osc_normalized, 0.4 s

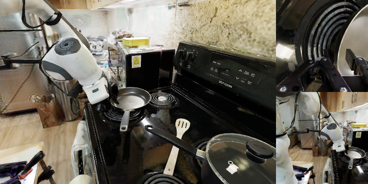R 477 200 117, 41 34 -85, 65 54 53, 35. Camera 353 -383 477, 34 83 -44, 93 -38 0

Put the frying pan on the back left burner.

[0.028, 0.019, -0.056, 0.000, -0.005, 0.001, 0.20]
